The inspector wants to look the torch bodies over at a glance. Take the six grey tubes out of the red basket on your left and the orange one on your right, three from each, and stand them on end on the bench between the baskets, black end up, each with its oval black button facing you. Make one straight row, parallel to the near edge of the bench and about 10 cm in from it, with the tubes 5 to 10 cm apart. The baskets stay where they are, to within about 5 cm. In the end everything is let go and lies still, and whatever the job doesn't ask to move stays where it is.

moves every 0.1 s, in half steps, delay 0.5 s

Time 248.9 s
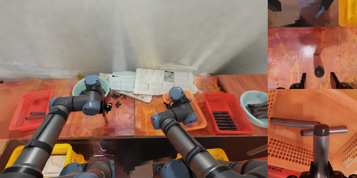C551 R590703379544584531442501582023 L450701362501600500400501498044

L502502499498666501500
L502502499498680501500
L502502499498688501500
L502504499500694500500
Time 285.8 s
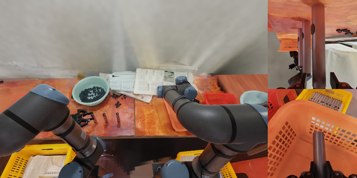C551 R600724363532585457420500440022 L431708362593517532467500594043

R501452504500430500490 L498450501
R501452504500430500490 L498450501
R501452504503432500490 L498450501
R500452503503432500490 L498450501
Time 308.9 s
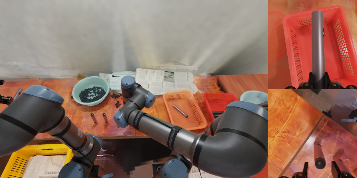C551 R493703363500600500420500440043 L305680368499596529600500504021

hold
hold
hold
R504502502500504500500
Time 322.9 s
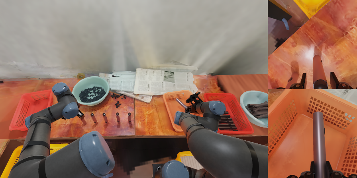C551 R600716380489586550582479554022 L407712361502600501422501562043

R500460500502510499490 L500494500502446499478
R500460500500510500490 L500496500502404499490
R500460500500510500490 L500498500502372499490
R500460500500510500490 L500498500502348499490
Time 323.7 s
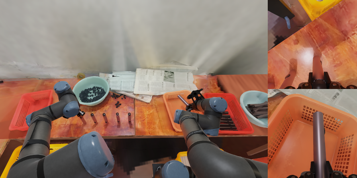C551 R600706380493586551586479547022 L407711361500600499411500546022

R500460500500510500490 L497500500500324500490
R500458500500510500490 L498500501501324502490
R500458500500510500490 L500500500503322500490
R499458498500510500490 L500500500503336500490
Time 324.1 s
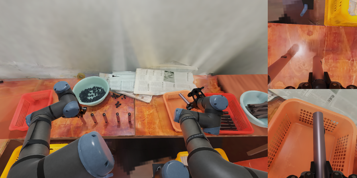C551 R600702380495586551588479543022 L408711361500600499402500481022

R499460498501510502490 L500500500502350499490
R499460498501510502490 L502502499502390499490
R500460500503510500490 L500504497502428499490
R500460500502510499490 L500506497502460499490
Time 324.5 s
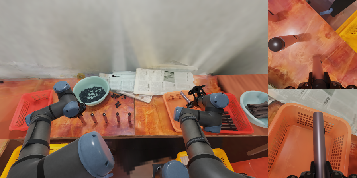C551 R600696380498586551590479539022 L407711361500600499446499416022

R500460500502510499490 L499506498500480500490
R500460500500510500490 L499504498500492500521
R500460500500510500490 L499504498500496500521
R500460500500510500490 L502504499502498499521
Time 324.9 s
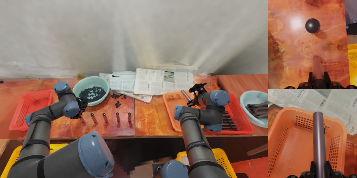C551 R600692380500586551591480535022 L407711361500600500500500400022

R500460500500510500490 L502502499502500499521
R500460500500510500490 L502494499502500499519
R500460500500510500490 L500486500
R500456500500512500490 L499474498
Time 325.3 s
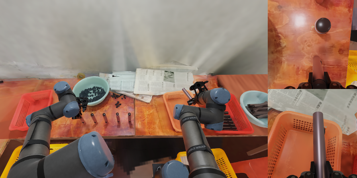C551 R600687380502586551593479531022 L407712361499600500509500400022

R500454497500512500490 L500464500
R500452497500512500490 L498454501
R500452497500512500490 L498450501
R500450500500512500490 L498448501
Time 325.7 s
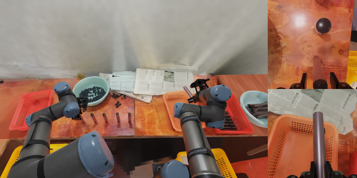C551 R600683380504586551594479527022 L407712361500600500509500400043

R500450500500512500490 L498448501
R500456500500512500490 L498454501
R500468500500508500490 L498466501
R500480500 L498476501
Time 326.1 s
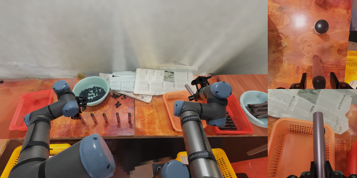C551 R600677380507586551595479522022 L408708361500600500509500400043

R500488500 L498486501
R499494498 L498490501
R499496498 L498494501
L498494501
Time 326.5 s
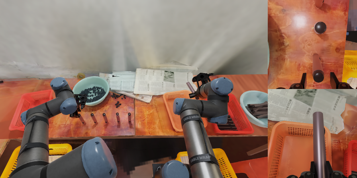C551 R600672380510586550596479517022 L408702361500600500509500400043

L498496501
hold
hold
hold
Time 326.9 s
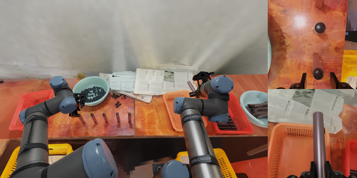C551 R600670380510586550596479516022 L407701361500600500509500400043

L497500497497500497500
L488500492494496492500
L475498485489490483500
L458496477482484471500
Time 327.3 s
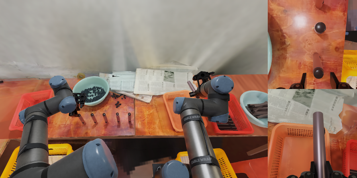C551 R600670380510586550596479516022 L407700361500600500509500400043

L444490468479478458500
L432480460477472446500
L422466455477464436500
L416452450481458428500
L410438449485452422500
L407424449491448419500
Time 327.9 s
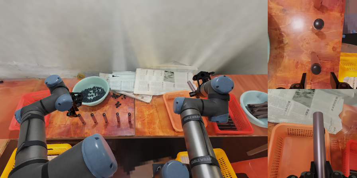C551 R600670380510586550596479516022 L405700360506600496512496401043

L403412450497446420500
L403406453502444423500
L405404456507446430500
L413410462511450440500
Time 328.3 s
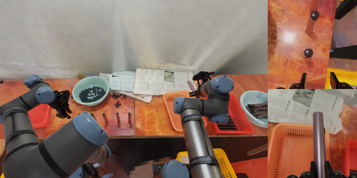C551 R600670380510586550596479516022 L394695354535593489524480405043

L424422469509458451500
L443442477509468464500
L462462485507480477500
L477480490504488486500
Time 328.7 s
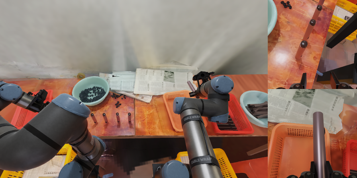C551 R600670380510586550596479517022 L384686349562578498535470411043

L488490494502494493500
L493496498
hold
hold
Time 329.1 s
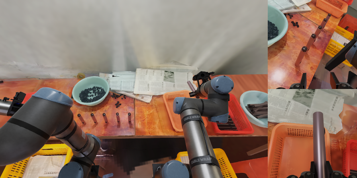C551 R600670380510586550596479517022 L375677345576563513544465417043

hold
hold
R494506502500500503490
R475522505494502512490
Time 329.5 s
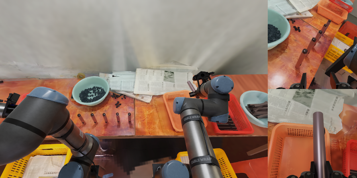C551 R600670380510586550596479516022 L373674344578560517545464418043

R444548507485506525490
R405576507472510541490
R366600503457516555490
R331616495442524568490
R303624482428532576490
R282622466411542580490
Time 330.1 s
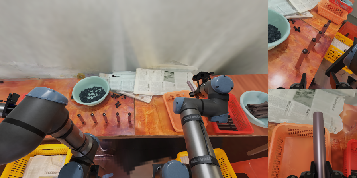C551 R599671380509586549597481516022 L373675344579559517545464419043

R266612450398552580490
R262596435385560575490
R264576428375564565490
R274554428369566554490
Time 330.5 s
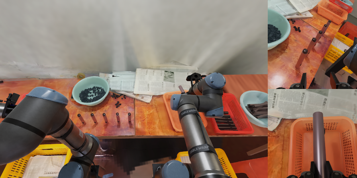C551 R585683381492593535599504511022 L373675344579559517545464419043

R289536434366566541490
R308518441370564530490
R331508454377558520490
R357500466389550513490
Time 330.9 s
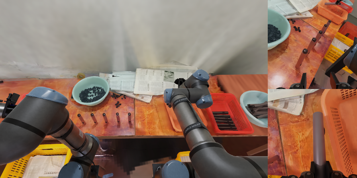C551 R554699374459591496589539478022 L373675344579559517545464419043

R386498477408540507490
R417496487433528503490
R448498493457518501490
R469498497476510502490
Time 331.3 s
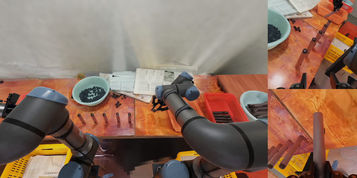C551 R529703366439571464571529436022 L373675344579559517545464419043

R484498500487506500490
R492498499494502499490
R496498501
hold
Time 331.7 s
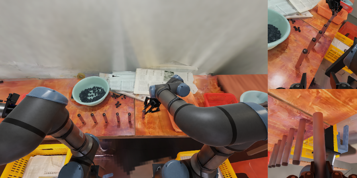C551 R516703363430554452559504419022 L373675344579559517545464419043

hold
hold
hold
hold
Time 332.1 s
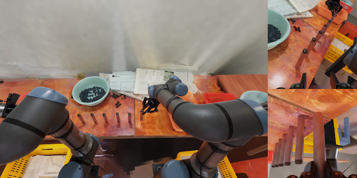C551 R514703363429551451557500418022 L373675344579559517545464419043

hold
R500512500
R500522500
R500530500
R500538497
R500540497
R500542497
R502540499
R502538499
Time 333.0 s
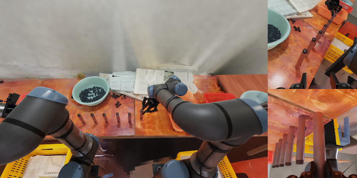C551 R514704363430551451557500418022 L373675344579559517545464419043

R502534499
R502528499
R500524497
R500518497
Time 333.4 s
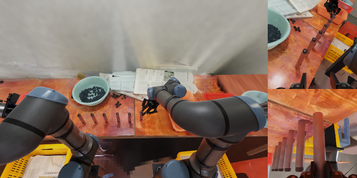C551 R514708363430551451557500418022 L373675344579559517545464419043

R502514496
R500510497
R500506497
R502504499
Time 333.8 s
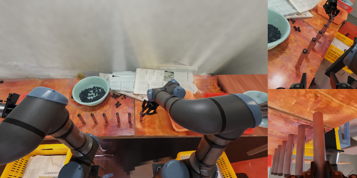C551 R514712363430551451557500418022 L373675344579559517545464419043

R502502499498500501521
R502502499498500501521
R502500499498500501521
R502500499500500500521
